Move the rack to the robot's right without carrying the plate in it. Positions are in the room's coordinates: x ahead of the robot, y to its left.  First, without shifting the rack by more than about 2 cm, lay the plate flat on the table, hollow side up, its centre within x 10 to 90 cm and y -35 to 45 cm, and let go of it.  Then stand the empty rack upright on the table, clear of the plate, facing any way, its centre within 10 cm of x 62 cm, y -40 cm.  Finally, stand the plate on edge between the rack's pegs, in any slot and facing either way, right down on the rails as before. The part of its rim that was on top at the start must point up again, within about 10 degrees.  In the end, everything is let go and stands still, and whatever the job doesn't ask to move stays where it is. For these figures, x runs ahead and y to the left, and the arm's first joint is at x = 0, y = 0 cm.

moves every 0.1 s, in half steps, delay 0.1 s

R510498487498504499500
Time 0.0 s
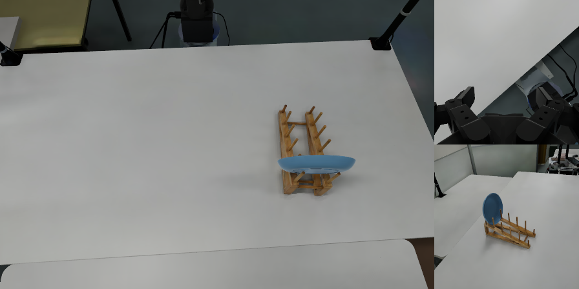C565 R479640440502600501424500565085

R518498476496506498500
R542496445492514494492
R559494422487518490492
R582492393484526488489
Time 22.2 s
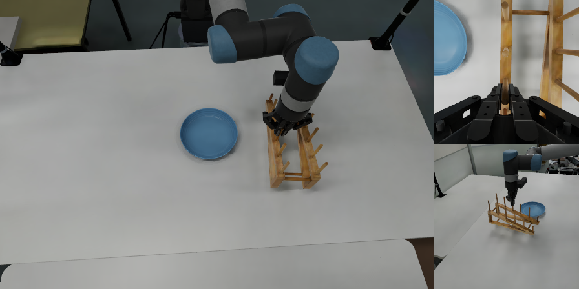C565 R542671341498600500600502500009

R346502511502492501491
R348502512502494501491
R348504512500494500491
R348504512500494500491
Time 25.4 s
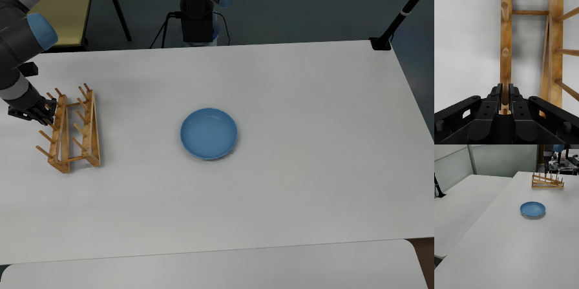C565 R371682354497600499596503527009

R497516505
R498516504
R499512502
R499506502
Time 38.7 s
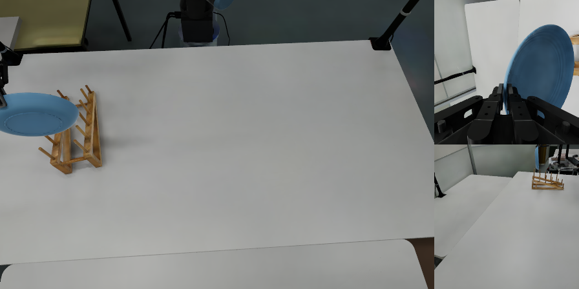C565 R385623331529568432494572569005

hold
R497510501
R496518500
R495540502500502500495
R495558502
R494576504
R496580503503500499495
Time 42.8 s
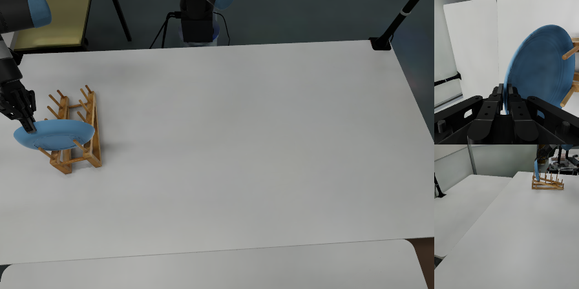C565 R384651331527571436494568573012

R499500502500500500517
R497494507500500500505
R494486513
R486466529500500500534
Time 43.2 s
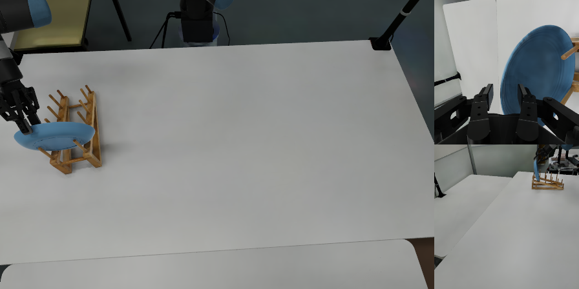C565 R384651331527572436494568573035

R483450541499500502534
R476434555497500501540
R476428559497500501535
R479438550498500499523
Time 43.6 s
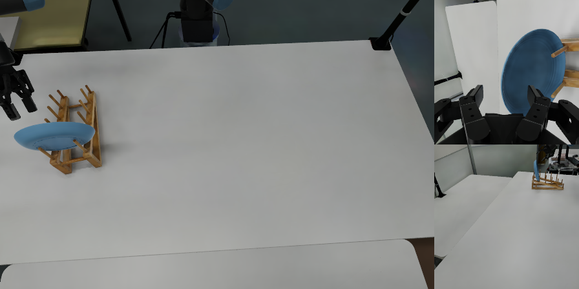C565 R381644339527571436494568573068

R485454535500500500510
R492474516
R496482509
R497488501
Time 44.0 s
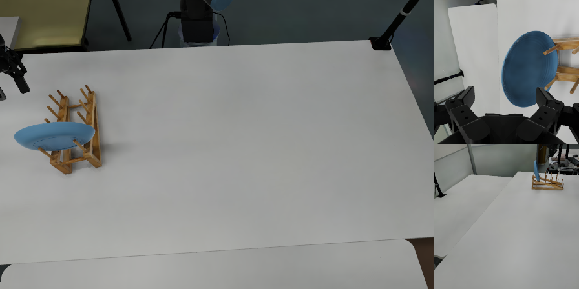C565 R379638344528572436495568573085

R497490501
R499490502
R499492502
R499494502
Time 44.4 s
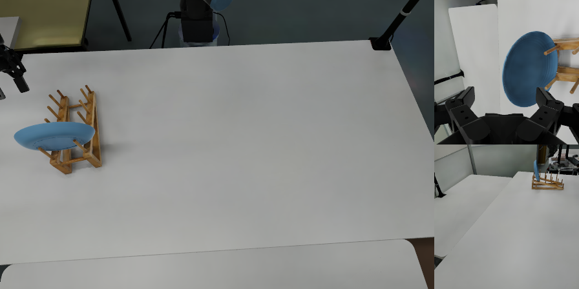C565 R379637344528571436494568573085

hold
hold
hold
hold
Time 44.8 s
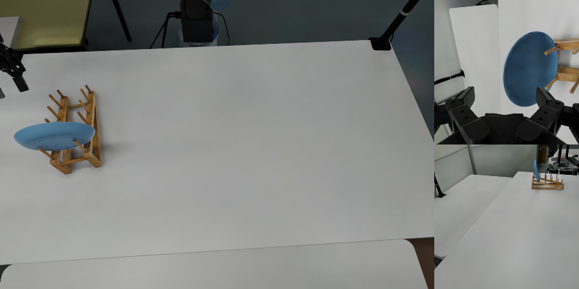C565 R379637345528571436494568573085

hold
hold
hold
hold
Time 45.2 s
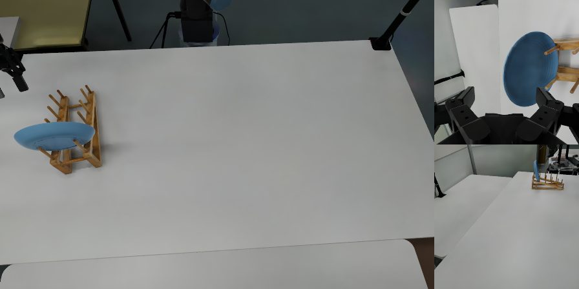C565 R379637345528571436494568573085

hold
hold
hold
hold
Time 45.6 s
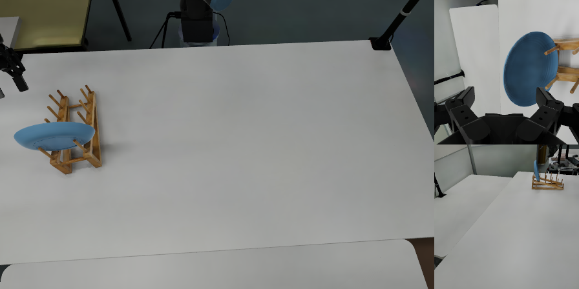C565 R379637345528571435494568573085

done
